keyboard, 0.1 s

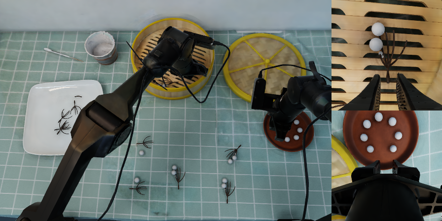R 280 802 289, 0 100 1, -26 1 -97, 23. L 36 808 453, 12 98 17, 93 -5 -36, 16. Camera 855, -3 92 38, 100 3 0

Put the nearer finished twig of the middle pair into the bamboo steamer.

R> x1 L> r18 s8 q1 l1
